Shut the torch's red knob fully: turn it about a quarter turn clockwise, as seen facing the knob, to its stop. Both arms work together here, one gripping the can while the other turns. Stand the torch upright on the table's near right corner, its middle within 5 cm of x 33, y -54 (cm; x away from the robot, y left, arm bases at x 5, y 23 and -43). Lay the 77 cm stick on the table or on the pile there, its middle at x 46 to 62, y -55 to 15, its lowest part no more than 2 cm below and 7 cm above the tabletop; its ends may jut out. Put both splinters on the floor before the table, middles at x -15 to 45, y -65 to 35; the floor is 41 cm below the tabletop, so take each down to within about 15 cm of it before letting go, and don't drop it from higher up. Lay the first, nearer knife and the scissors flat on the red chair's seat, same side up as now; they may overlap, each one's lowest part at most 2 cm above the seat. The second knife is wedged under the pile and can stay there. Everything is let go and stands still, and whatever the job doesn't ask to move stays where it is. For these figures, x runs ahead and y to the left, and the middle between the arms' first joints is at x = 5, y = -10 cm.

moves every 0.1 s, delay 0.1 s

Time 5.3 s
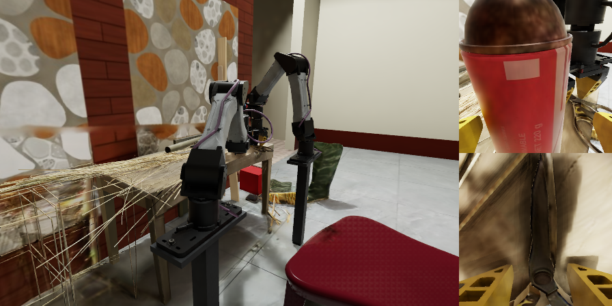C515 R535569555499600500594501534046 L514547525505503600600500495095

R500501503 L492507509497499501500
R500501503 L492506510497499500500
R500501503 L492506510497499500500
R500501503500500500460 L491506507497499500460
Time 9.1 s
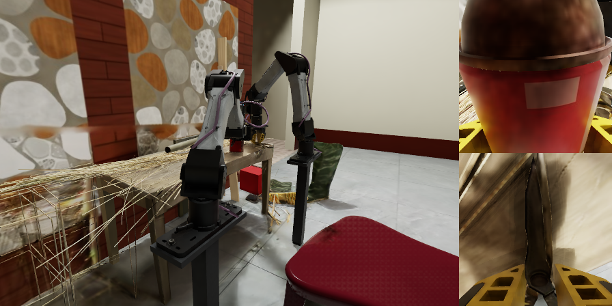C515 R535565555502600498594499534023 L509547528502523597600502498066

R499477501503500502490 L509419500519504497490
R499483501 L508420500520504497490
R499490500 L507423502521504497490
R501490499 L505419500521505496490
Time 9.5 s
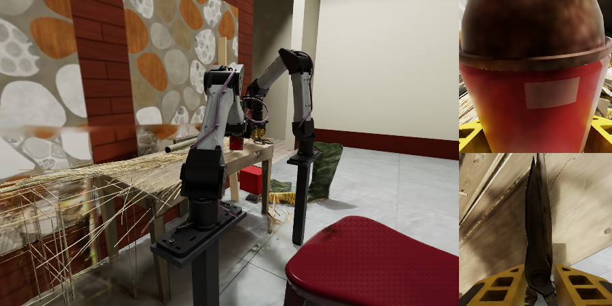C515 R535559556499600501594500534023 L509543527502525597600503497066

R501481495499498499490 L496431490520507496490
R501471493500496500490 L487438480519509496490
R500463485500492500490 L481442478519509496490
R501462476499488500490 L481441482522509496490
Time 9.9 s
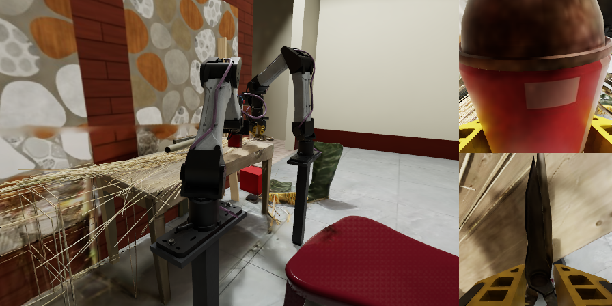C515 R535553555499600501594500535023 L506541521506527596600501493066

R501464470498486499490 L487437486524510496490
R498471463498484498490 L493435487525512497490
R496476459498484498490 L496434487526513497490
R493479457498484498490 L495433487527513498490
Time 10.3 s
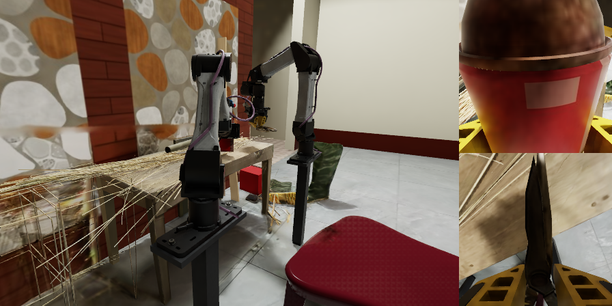C515 R534541547498600502588501547023 L497543514510530595599498490066

R496486470498489498490 L499433493527510498490
R494492470498490498490 L498435493526510499490
R490496467499490498490 L498437492525510499490
R486497459499488499490 L495439487525512499490
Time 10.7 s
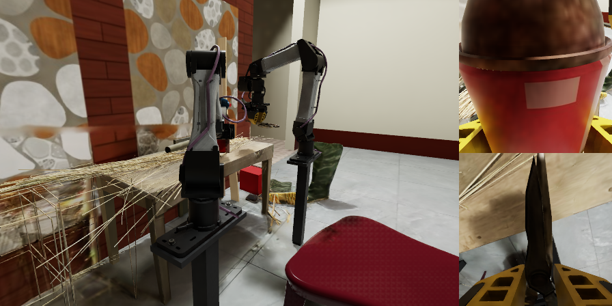C515 R532537537499600500581500559023 L493543509516528595599496485066

R490498467499491499490 L496439492525510500490
R493503468499493499490 L495440492525510500490
R492507465499493498490 L496442490525510501490
R490509457499491498490 L496443486524512501490
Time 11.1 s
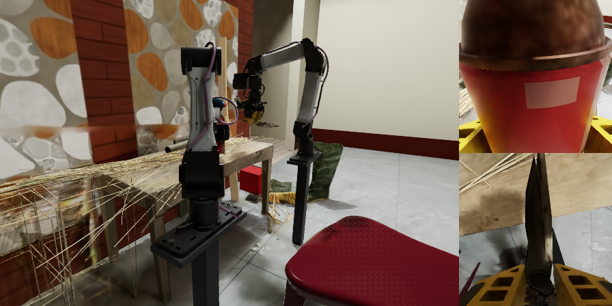C515 R527535526498600500572501570023 L487543503521527594598493480066

R492508466500494498490 L497443491524510502490
R494508468500495499490 L496443491524511502490
R494508466500495499490 L496445489524511503490
R492508459500492499490 L495448485523512503490
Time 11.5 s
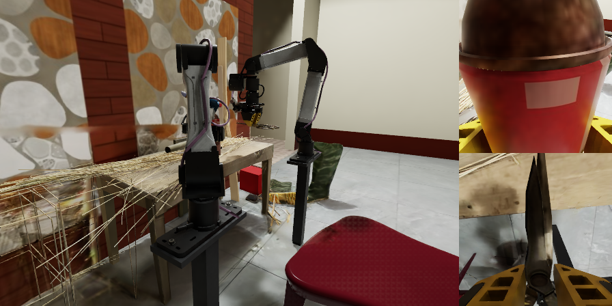C515 R524536513499600499563501578023 L483543498525525593597491476066

R493507467500494500490 L497449489523511503490
R495507467500495500490 L497449490523511504490
R497508465500494500490 L498450489523512504490
R498508457501491499490 L496452486522512504490
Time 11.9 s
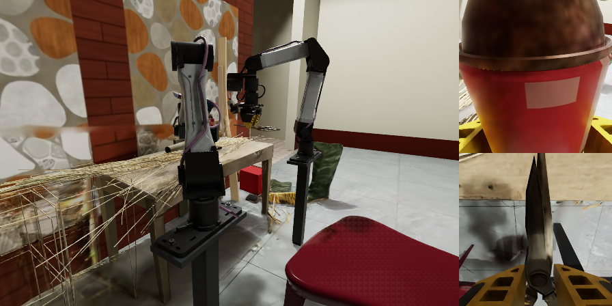C515 R522536502499600499554501584023 L478543493530523593595489472066

R498507467501494499490 L498453490522511505490
R500507468501494499490 L501453494521510505490
R501507466501494500490 L505454496521510506490
R502507458501491500490 L506455496521509506490
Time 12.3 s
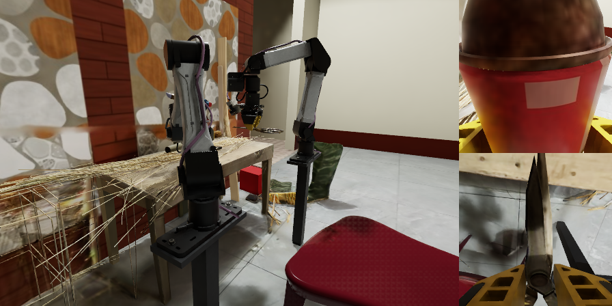C515 R523536489499600499544501590023 L474542489533521592594488469066

R500507468501493499490 L506456497520508506490
R501508469501494499490 L505457499520507506490
R502508466501493500490 L506456501520506506490
R504507457500490501490 L507456501520506506490
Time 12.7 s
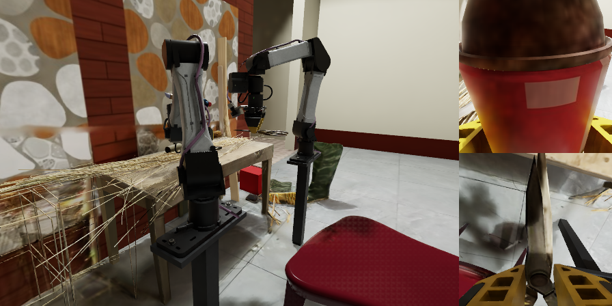C515 R525537478501600499533501594023 L474542488536520591593487466066

R501506466500493501490 L507457501519506506490
R501507467500494501490 L507458502519506506490
R503508464500493501490 L505460502518505506490
R507510456500490501490 L503465503516503506490
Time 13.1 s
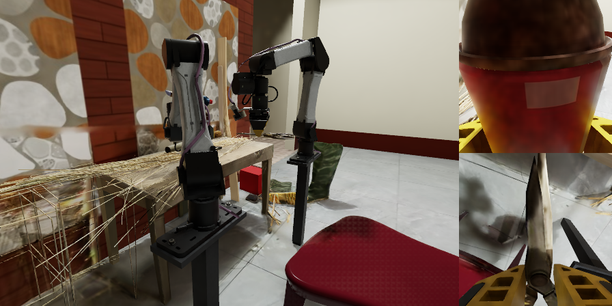C515 R528538467501600499522501598023 L475539488539516591592489463066

R504509465500493501490 L501473503513501505490
R505510466500494501490 L499480503510500504490
R507511464500493501490 L499485503508500503490
R510513457500491501490 L499489503506499502490
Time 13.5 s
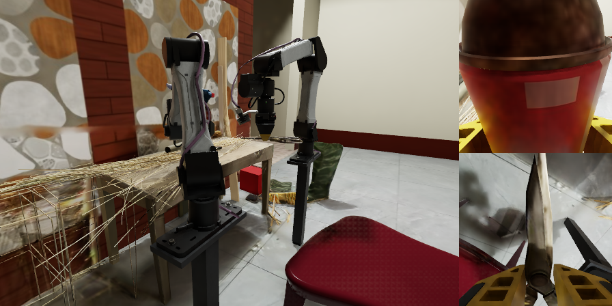C515 R532540458501600499512500599023 L476534488541510591591495460066

R507512465500493501490 L498493502504499501490
R507513466500493502490 L498497502
R509514465499492502490 L498500502
R512517458499490502490 L499502502
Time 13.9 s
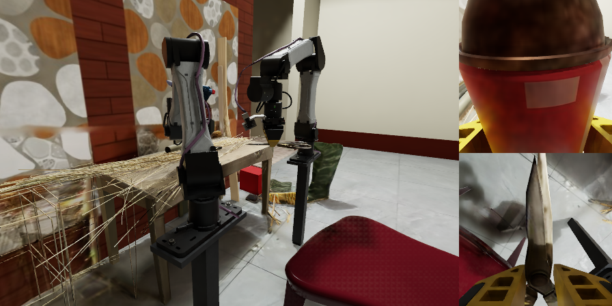C515 R537543446501600500499500600023 L476530488541505591591500459066

R509515466499493501490 L499503502
R508516466499493501490 L499503502
R510517464499492501490 L499503502
R515520459499490502490 L499503501
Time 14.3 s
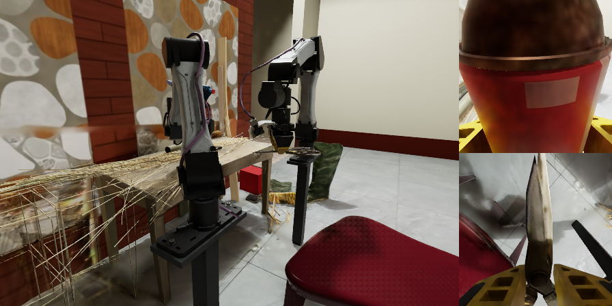C515 R541547437501600500488500599023 L476530488540505591591500460066

R513518465499492501490 L500504501
R513519467499492501490 L500504500
R512520465499492501490 L500504500
R516523460499490502490 L500504500
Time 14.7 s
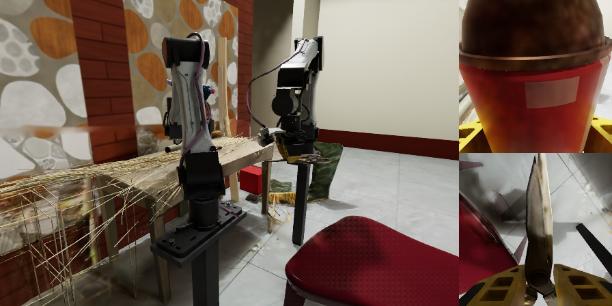C515 R547551427501600500476500597023 L475530489540505592592500460066

R515520467499491501490 L500504500
R515521468499491501490 L500504500
R514522467499490501490 L500504500
R517525462499488501490 L501504500
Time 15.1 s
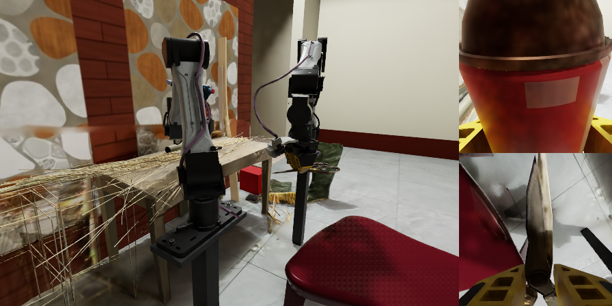C515 R552556418501600500466501594023 L475530489540505592592500460066

R516523469500490501490 L500504500
R517523470500489501490 L500503500
R517524469500489501490 L500504500
R520528464499487501490 L501503500
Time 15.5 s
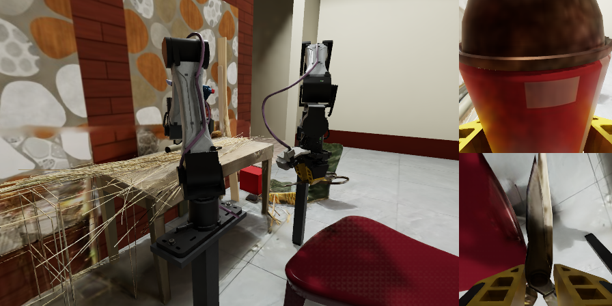C515 R557561410501600500458501591023 L475530489540505592592500460066

R517525472500489501490 L500503500
R517526474500489501490 L500502500
R517526472500488501490
R520530466500487501490
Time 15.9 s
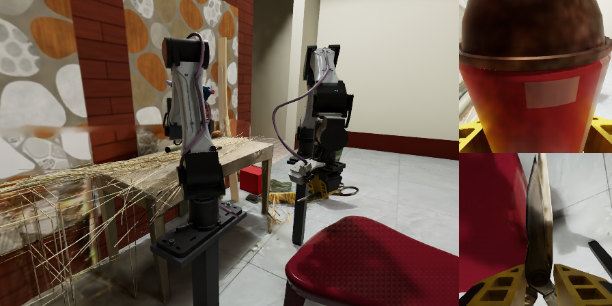C515 R563567400501600500447501585023 L475531489540506592592499460066

R518527473500489501490
R519528475500489501490
R519528475500490501490
R521531469500489501490
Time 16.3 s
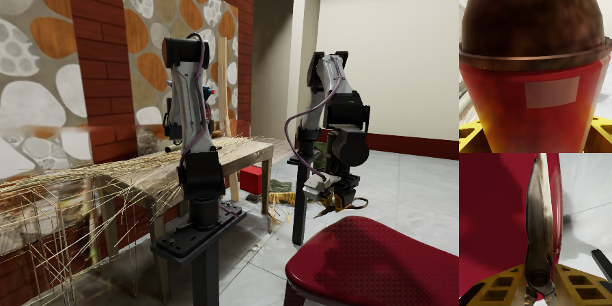C515 R568573391501600499438502578023 L475531489540506592592499460066

R518528477501491501490
R516530484502493501490
R512529489502495501490
R511530488502496501490
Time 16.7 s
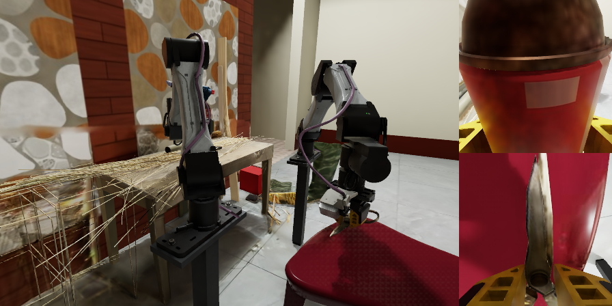C515 R573578384501600498432502573023 L475531489540506592592499460066

R510527491502497501490
R509526495502498501490
R506524498
R504524499
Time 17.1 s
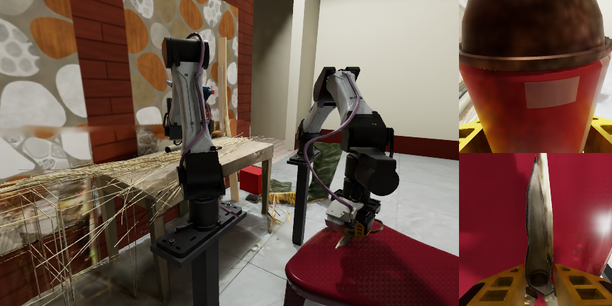C515 R575583381501600499430502571023 L475531489540506592592499460066

R503524498
R503524498
R503521499
R503521499
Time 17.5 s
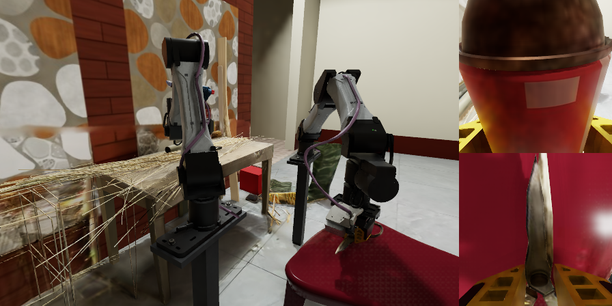C515 R576587380501600499430501571023 L475531489540506592592499460066

R503521500
R503521501
R503520502501499501528
R503518502501499501528
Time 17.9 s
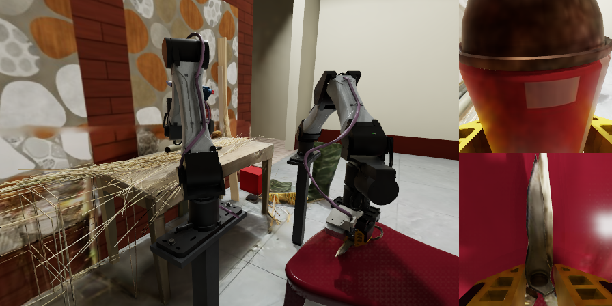C515 R576588380501600498430502571023 L475531489540506592592499460066

R503518503502499501524
R503518504
R503518504
R503516504
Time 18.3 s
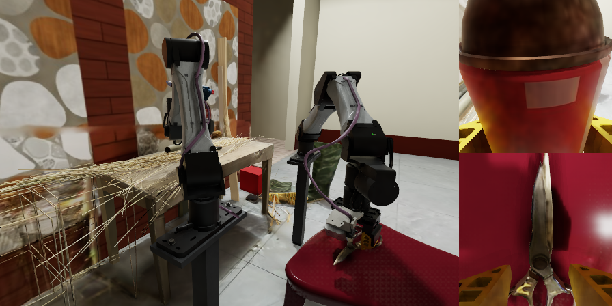C515 R576589379501600498430502571050 L475531489540506592592499460066

R503511503
R501505502
R499501501
R498501501
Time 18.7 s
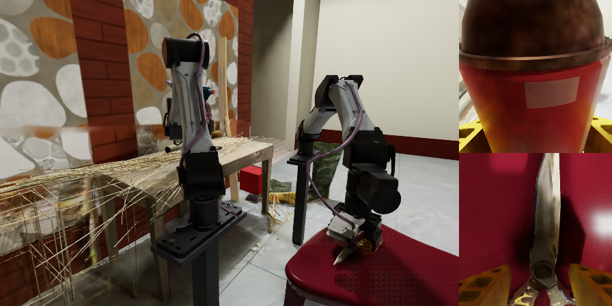C515 R577592380501600499429501570050 L475531489540506592592499460066

R498501502
R498501502
R499501502
hold
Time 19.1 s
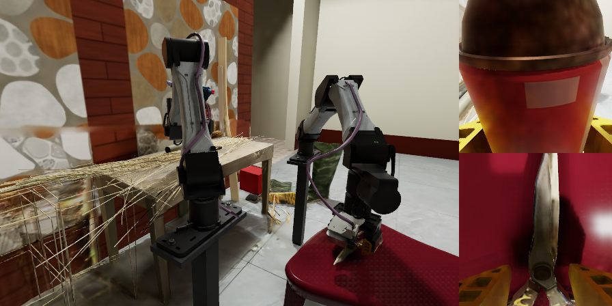C515 R577592380500600499429501570050 L475531489540506592592499460066

hold
R499495501499500500500
R499491500
R499477498496500500500
R499464496494500500500
R499450494491500500500
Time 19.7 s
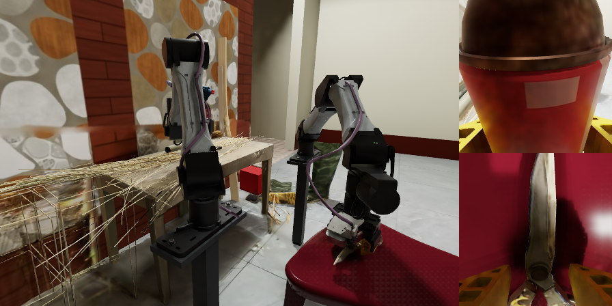C515 R577593381500600500429500570050 L475531489540506592592499460066

R499438488488500500500
R491434493489498504500
R484437501491496507500
R470445520497492514500
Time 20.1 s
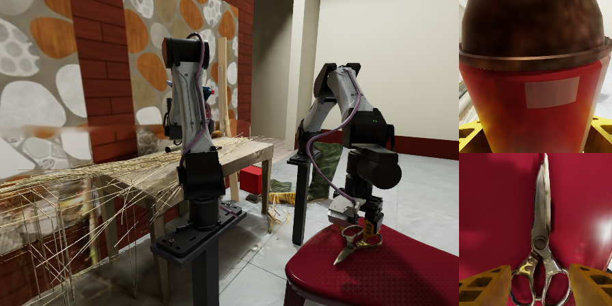C515 R576580380499600493428504570050 L475531489540506592592499460066

R459450533502489520500
R448451541504488524500
R442450543504487527500
R441448543504485528500
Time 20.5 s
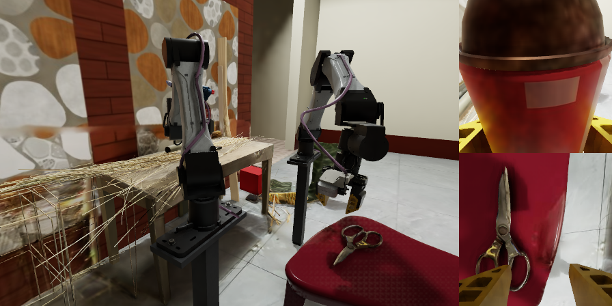C515 R566569391483598495422490562050 L475531489540506592592499460066

R441447542504485529500
R441446539504484530500
R441445539504484530500
R441444538504484530500
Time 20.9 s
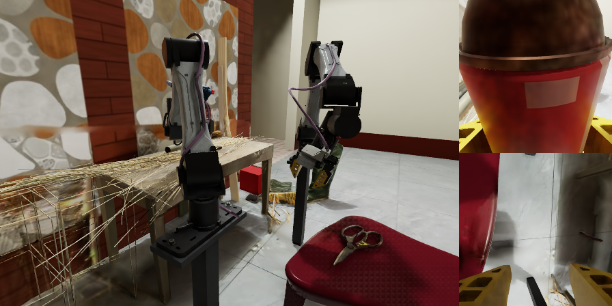C515 R552559405462592498420468551050 L475531489540506592592499460066

R442442537504484530500
R443440536504484531500
R444439536504484531500
R446438537504484531500
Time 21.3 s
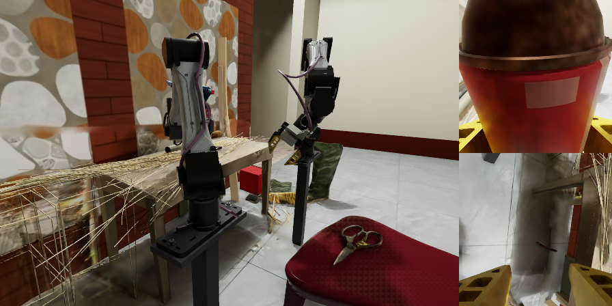C515 R534545422438578497426442533050 L475531489540506592592499460066

R447438537504484532500
R450437537504483532500
R452437536504483532500
R455436537503483533500
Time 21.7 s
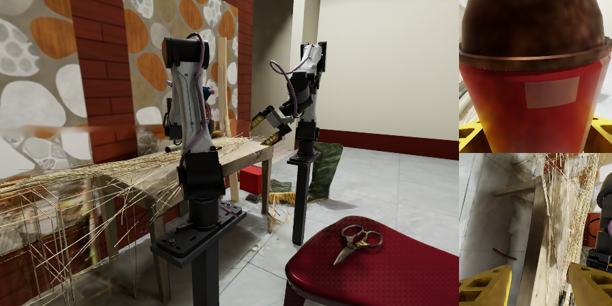C515 R519532438421560491439423518050 L475531489540506592592499460066

R458436537503482533500
R464439537503480533500
R468439537504477533500
R474441538504476534500
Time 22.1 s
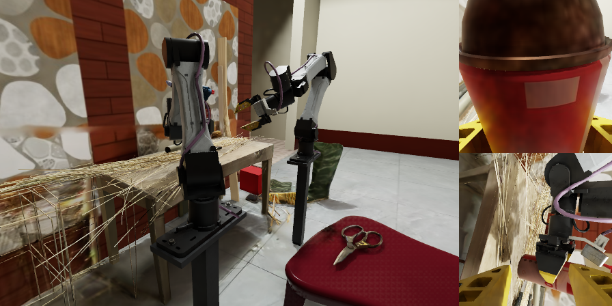C515 R506522458409540487459409507050 L475531489540506592592499460066

R479442539505474535500
R486445537506472536500
R491447536507470537500
R496449529507470536500
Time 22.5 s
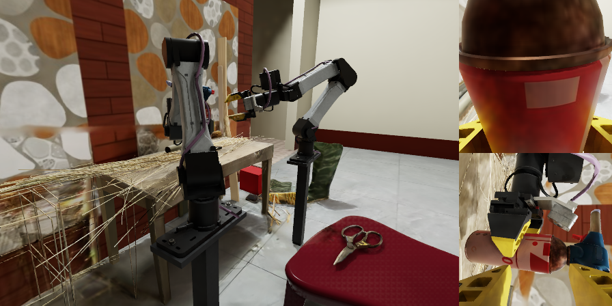C515 R497515481404520481479402499050 L475531489540506592592499460066

R500450523508470535500
R505452513508472530500
R509454509508476527500
R511457501508481523500
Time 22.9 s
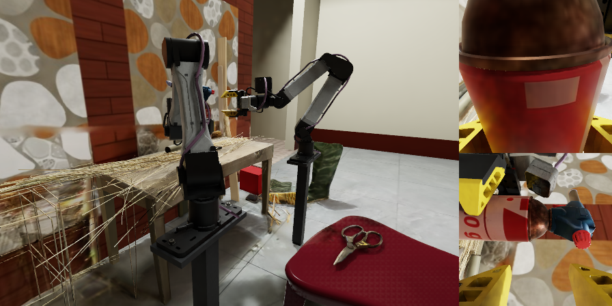C515 R492511497405503468499400496050 L475531489540506592592499460066

R509461497507485519500
R508465492506488515500
R507468492505491512500
R506472493504494510500
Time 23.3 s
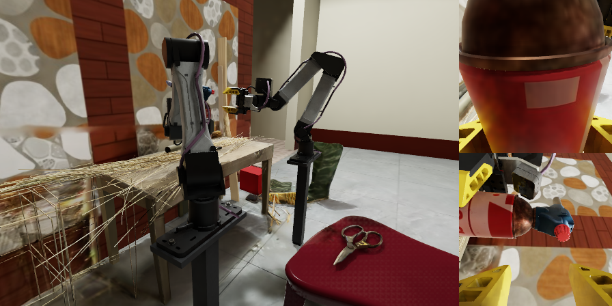C515 R493507499410494458509401493050 L475531489540506592592499460066

R504475495503496509500
R504476497502497508500
R504476497502497508500
R503480498502498507500
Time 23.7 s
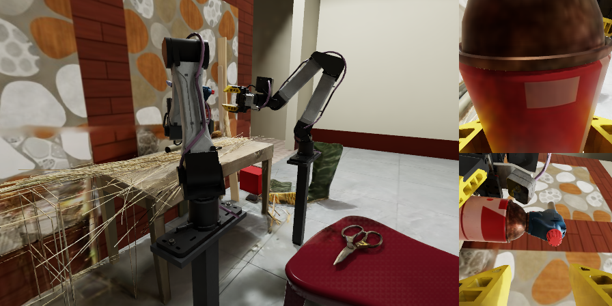C515 R494505498411492455513401492050 L475531489540506592592499460066

R503485498502499505500
R502493499501499503500
R501498500
hold
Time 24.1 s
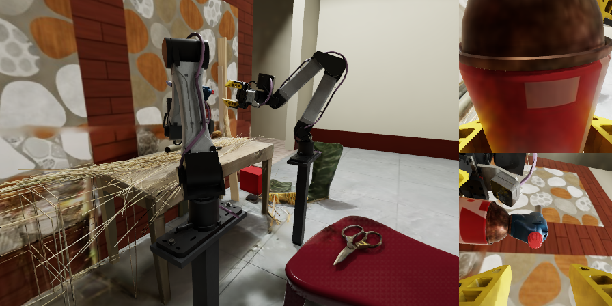C515 R495500497413488453519402491050 L475531489540506592592499460066

R499503501
R498503501
R499503501
R499503501
R499502501
R499502501
R499502501
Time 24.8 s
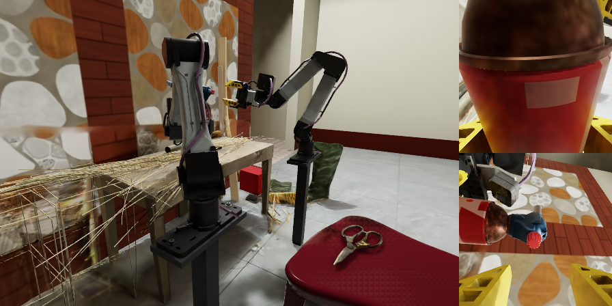C515 R495500497413488453519402491050 L475531489540506592592499460066

hold
hold
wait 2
R495500497500501500495
R490501494500501500495
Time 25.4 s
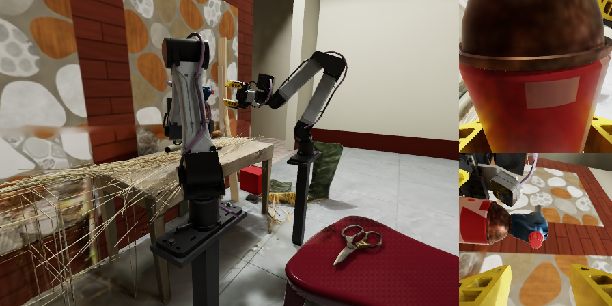C515 R495500497413488453518402491049 L475531489540506592592499460066

R483500490499502501490
R479500488500502502491
R481497490500503503494
R483494493501504504500
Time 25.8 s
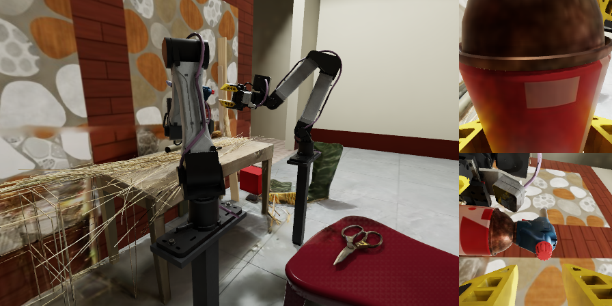C515 R490502494413489452516402493037 L475531489540506592592499460066

R486491495502503505500
R488491495502503504500
R489493496502502503500
R492494496502502503500
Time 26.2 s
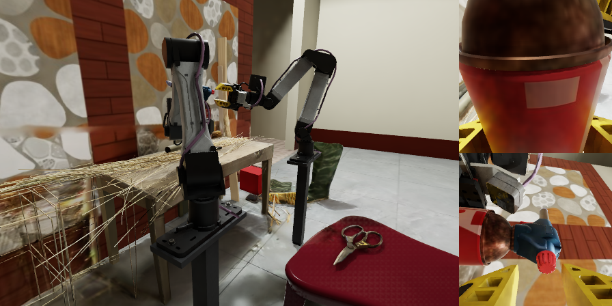C515 R486501492412488454517402493037 L475531489540506592592499460066

R491496496501502502500
R491497495
R491496494
R494496496502501502495
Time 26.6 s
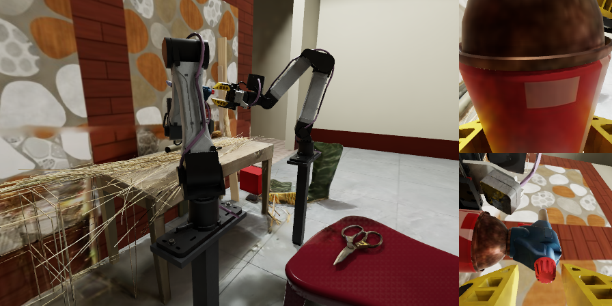C515 R483501491412487454518402493037 L475531489540506592592499460066

R497497498502501502495
R498498498502501502490
R498499498501501501490
R498498498501501501490
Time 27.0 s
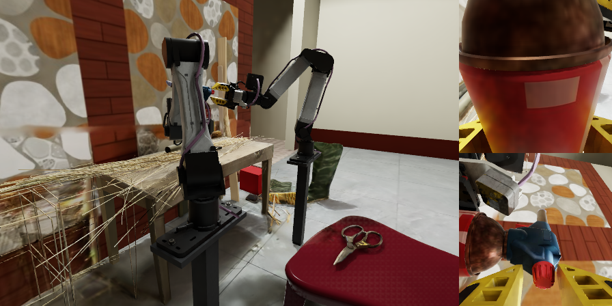C515 R482500491412487454518402492027 L475531489540506592592499460066

R499498498501500501490
R499500499501500501490
R500501499500500500491
R500501499500500500495
